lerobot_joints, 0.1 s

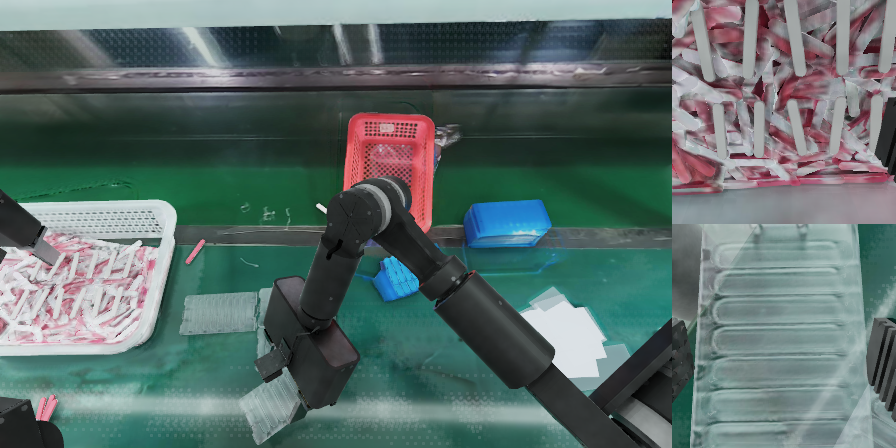R joints -57 92 46 -78 56 106 -68, 313 6 62, -46 33 -83, 80 56 -22, 68. L joints -116 -107 87 -105 21 129 9, 490 422 115, 0 0 -100, -1 -100 0, 80. Camera 229 -85 619, 53 4 -84, 2 -100 -4
{"right_j1.pos": -57.2, "right_j2.pos": 92.4, "right_j3.pos": 46.2, "right_j4.pos": -77.8, "right_j5.pos": 56.2, "right_j6.pos": 106.4, "right_j7.pos": -67.5, "right_grip.pos": 85, "left_j1.pos": -115.5, "left_j2.pos": -107.4, "left_j3.pos": 87.3, "left_j4.pos": -105.1, "left_j5.pos": 21.4, "left_j6.pos": 128.9, "left_j7.pos": 9.0, "left_grip.pos": 100}

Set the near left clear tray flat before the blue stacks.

{"right_j1.pos": -56.4, "right_j2.pos": 83.1, "right_j3.pos": 45.7, "right_j4.pos": -87.5, "right_j5.pos": 63.2, "right_j6.pos": 114.1, "right_j7.pos": -63.0, "right_grip.pos": 33, "left_j1.pos": -115.7, "left_j2.pos": -107.6, "left_j3.pos": 87.4, "left_j4.pos": -105.0, "left_j5.pos": 21.5, "left_j6.pos": 128.9, "left_j7.pos": 8.8, "left_grip.pos": 100}
